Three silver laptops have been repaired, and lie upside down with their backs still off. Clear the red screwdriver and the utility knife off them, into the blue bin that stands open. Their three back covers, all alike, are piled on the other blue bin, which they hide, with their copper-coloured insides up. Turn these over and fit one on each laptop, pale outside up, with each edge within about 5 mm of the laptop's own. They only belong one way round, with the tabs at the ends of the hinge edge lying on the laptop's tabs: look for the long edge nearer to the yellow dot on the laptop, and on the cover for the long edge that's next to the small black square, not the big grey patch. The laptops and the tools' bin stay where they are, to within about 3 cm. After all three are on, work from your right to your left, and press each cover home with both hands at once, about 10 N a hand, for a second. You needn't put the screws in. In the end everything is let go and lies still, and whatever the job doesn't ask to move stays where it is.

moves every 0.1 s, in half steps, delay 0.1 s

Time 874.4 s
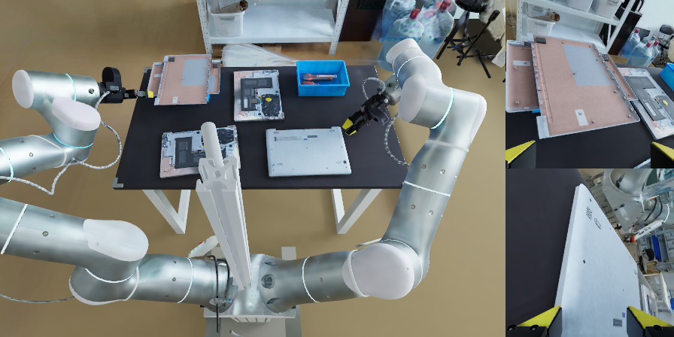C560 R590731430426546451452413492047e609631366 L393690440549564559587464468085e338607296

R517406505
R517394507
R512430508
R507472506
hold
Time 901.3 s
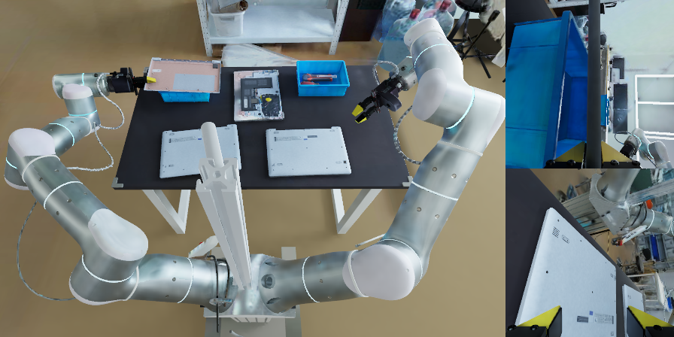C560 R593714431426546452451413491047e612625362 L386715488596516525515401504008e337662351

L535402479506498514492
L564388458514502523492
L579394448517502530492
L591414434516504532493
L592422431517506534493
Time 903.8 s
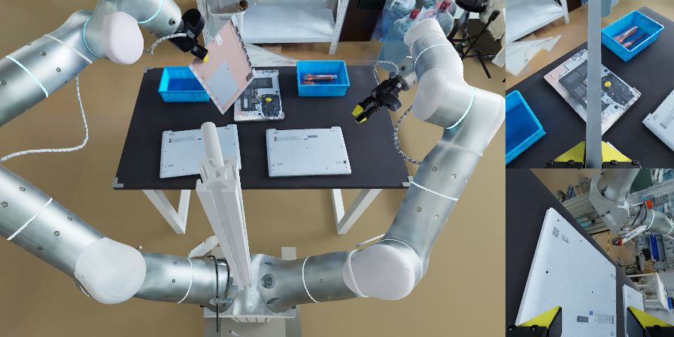C560 R593714431426546452451413491047e612625362 L459653442531587539572506431008e359601321

L558506500524526519493
L553514505526524520493
L550522508528524520493
L548530514528522518493
L543538516529520516493
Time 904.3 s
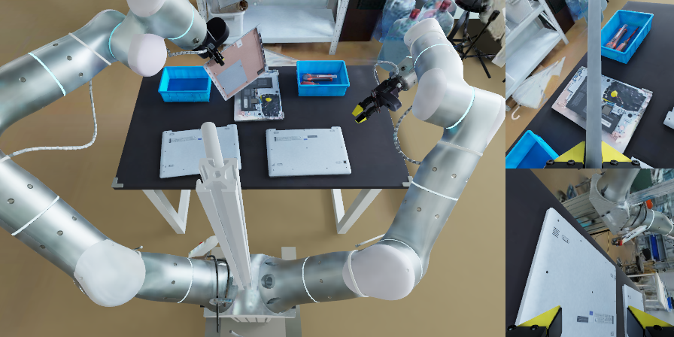C560 R593714431426546452451413491047e612625362 L471656445526580554553535423008e364601326

L536550521528520518493
L533558524530518519493
L530566527530514519493
L526572524528514518492
L518550516517510513492
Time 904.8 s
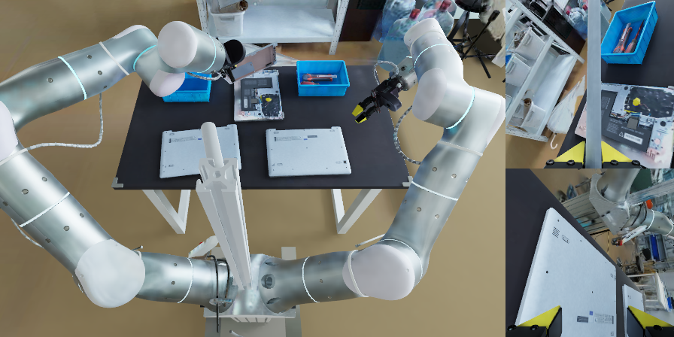C560 R593714431426546452451413491047e612625362 L479669451524566571533563430008e370602333

L513550518516506511492
L515550529523506513492
L514556523519506514492
L514560523519506514492
L515558527525506515492
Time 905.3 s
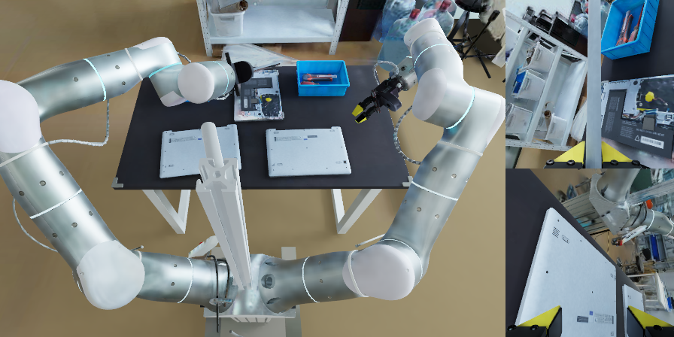C560 R593714431426546452451413491047e612625362 L483681457522555581523577441008e379604340

L514558525522506517492
L517560521520506516492
L515558527523504515492
L514558525520504516492
L515550515515504515492
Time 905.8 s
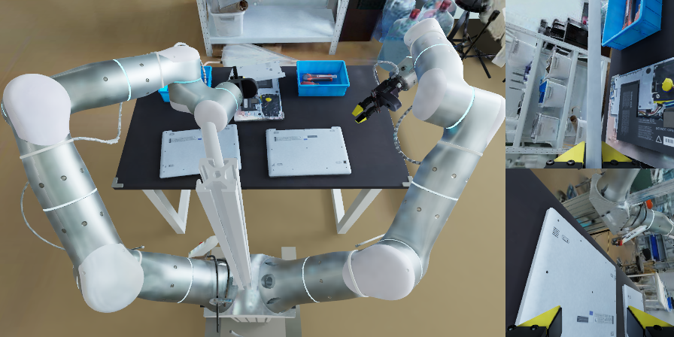C560 R593714431426546452451413491047e612625362 L485696463518541590510590457008e390605346

L511540512512502510492
L508532509509502507492
L507528506507502506492
L502522507505500504492
L503518505503500503492
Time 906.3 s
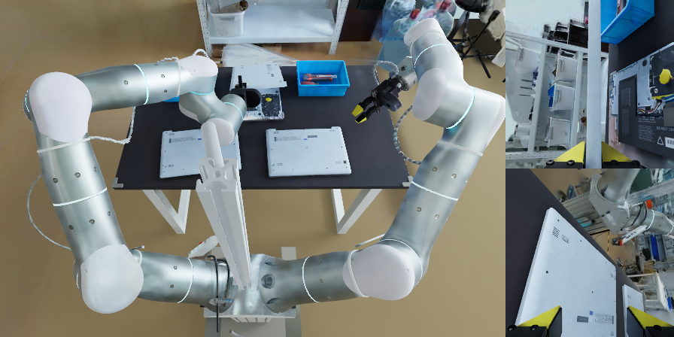C560 R593714431426546452451413491047e612625362 L486703465517535592505593464008e396607349

L501514502503500503492
L501512504
L501510502503502503492
L501510504
L499512504503500503492
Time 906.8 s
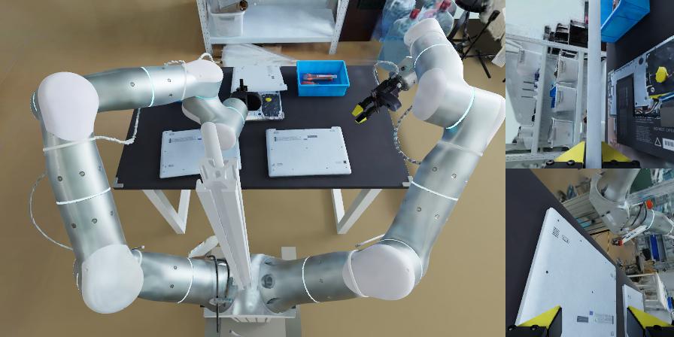C560 R593714431426546452451413491047e612625362 L487706466517533593503594466008e399609351

L499508504
L499504502
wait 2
L497498503
hold
L497512503
L497528503
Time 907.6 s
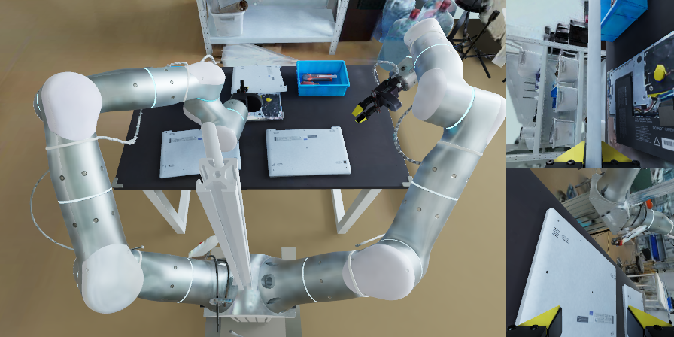C560 R593714431426546452451413491047e612625362 L487708467517532593502595467008e400610352

L497540503
L499544502499500502492
L502528501
L504512499
hold
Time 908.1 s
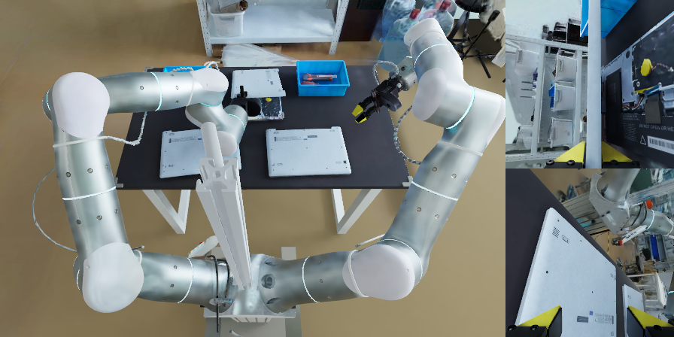C560 R593714431426546452451413491047e612625362 L486715467516532593501595467008e401612355

hold
L502514494496500501514
L501530488489500503507
L502540486486500504508
L496542491486500504500
L494542490486500504506
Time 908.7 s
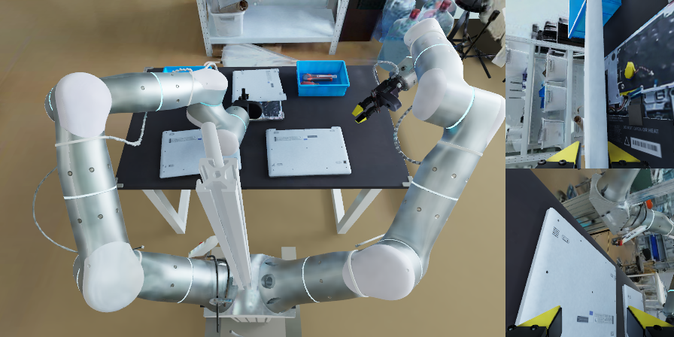C560 R593714431426546452451413491047e612625362 L488720465516540590498592460018e401614356

L494542492486500504500
L496544493486500506507
L496544493486500504505
L495528496491500502540
L494514500498498501539
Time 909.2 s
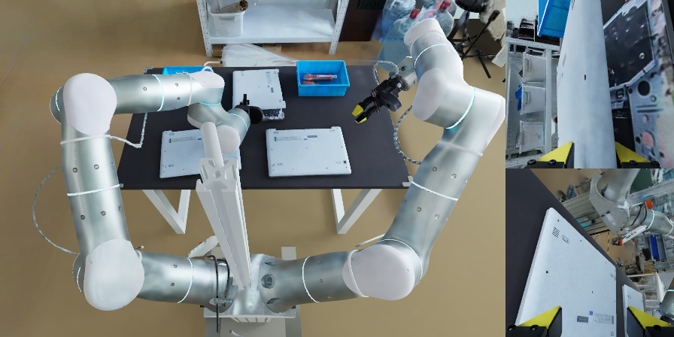C560 R593714431426546452451413491047e612625362 L487729463515550586495587451041e401617359

L496504501500498500524
L501502498500500500505
hold
hold
hold
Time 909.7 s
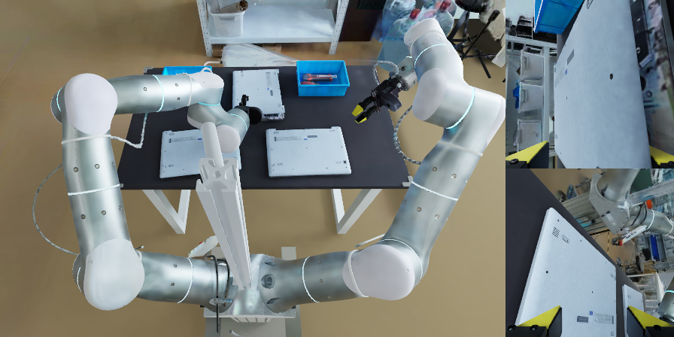C560 R593714431426546452451413491047e612625362 L487729463514550586495587451065e401617359

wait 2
L501502488
L500504477
L502504471
L499502473
L499500481
L499500489
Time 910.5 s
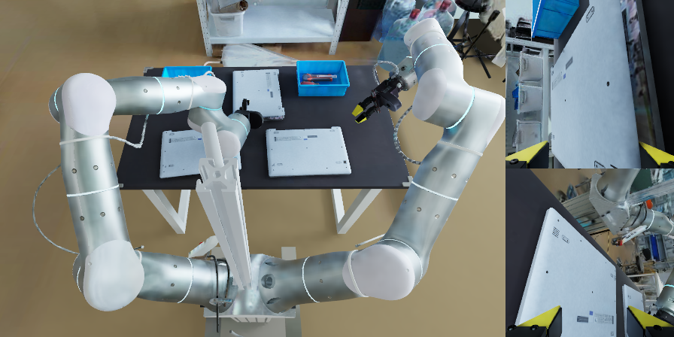C560 R593714431426546452451413491047e612625362 L487730457515550585495587450065e401615357

L498498487
L497498481
L499490473
L500482469
L501458475
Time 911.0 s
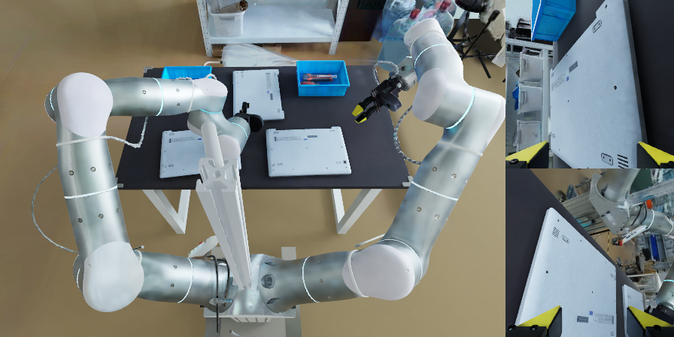C560 R593714431426546452451413491047e612625362 L487729452514550586494587451065e400612354

L501438484
L499414489
L497404489
L498436493
L498472499
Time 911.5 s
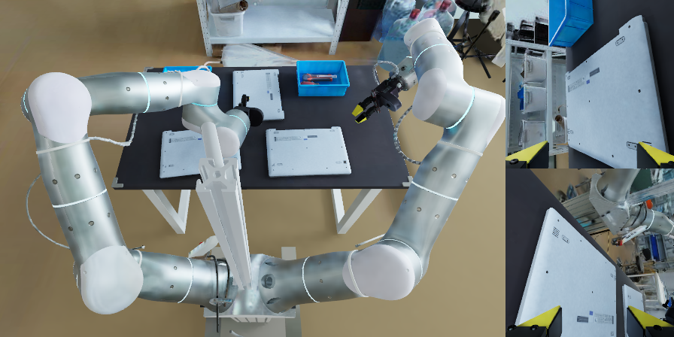C560 R593714431426546452451413491047e612625362 L488712449514549586495587451065e396606348

hold
hold
hold
hold
R495508480506494493460 L502512471489498503460
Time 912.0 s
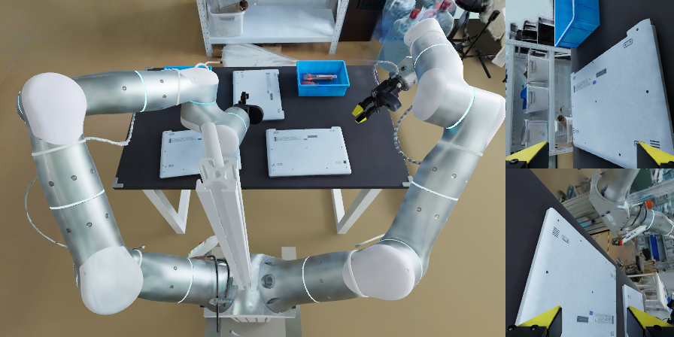C560 R593714431426546452451413491047e611623360 L488712449514550586495587451065e395605346

R489516459514486487460 L504526443477496506460
R475510449514484487467 L505526437476496506460
R467506449513484489486 L508524436476496506468
R469510448514482487500 L510524434473496507481
R474510451512484487500 L513522439476498506500
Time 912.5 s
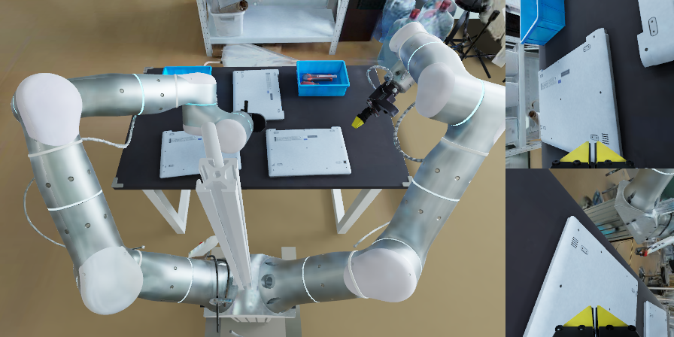C560 R591719422439562451443422473000e607612353 L489719434507568573491573432000e394604345

R467508453514486487500 L517520440476498504500
R467512453519486485500 L518526437472498504500
R471508456513488489500 L519518449477500502500
R464506459515486490500 L528518454475500501500
R469516464521486483500 L534524445468500501500
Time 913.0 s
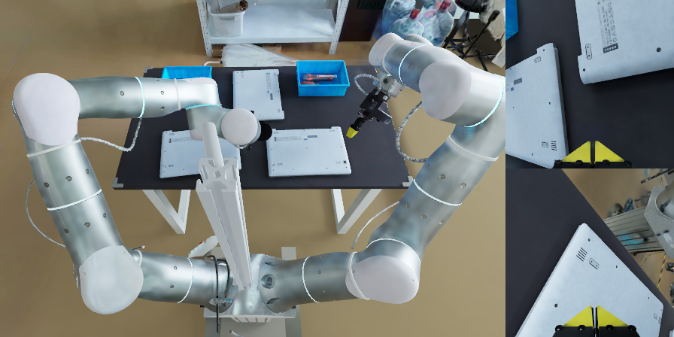C560 R586723414453576456437436456000e601600342 L493724420504583555490555417000e393605347

R468508466513488489500 L531516463477500500500
R462506466516488488500 L542514470476502497500
R468514481524490482500 L555516468470502498500
R466508474514490487500 L543510479478500496500
R464508473512490489500 L551508488481502495500
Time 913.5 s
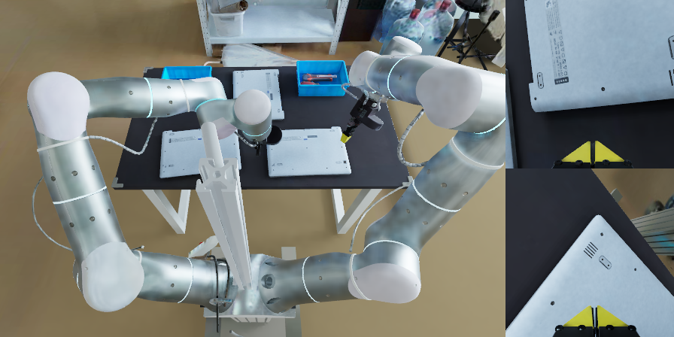C560 R578726410467588466435453441000e593592332 L503728411506594534489535407000e396611353

R470512487521492485500 L564510487473502494500
R470510481516492486500 L562508493477500493500
R469510477515492485500 L566506502480502490500
R473512486517492484500 L571506506478504490500
R471512484516492486500 L572506510479500488500
